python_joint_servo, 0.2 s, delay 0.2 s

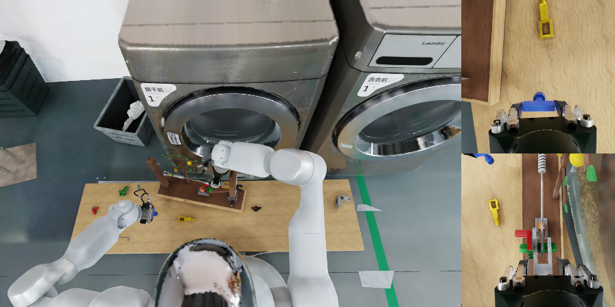R joints 48 88 -112 75 96 -34 -25, 515 43 318, 2 20 -98, 97 -23 -3, 45. L joints 37 -23 25 -96 15 19 46, 421 360 181, 27 -7 -96, -96 8 -28, 53. Camera 41 -41 1491, 47 1 -88, -3 -100 -2
right.servo_j([0.831, 1.530, -1.961, 1.303, 1.673, -0.596, -0.443])
right.gripper.move(0.045)
left.servo_j([0.643, -0.396, 0.441, -1.668, 0.257, 0.335, 0.795])
left.gripper.move(0.053)

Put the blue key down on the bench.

right.gripper.move(0.046)
left.servo_j([0.532, -0.449, 0.462, -1.570, 0.276, 0.377, 1.040])
left.gripper.move(0.012)
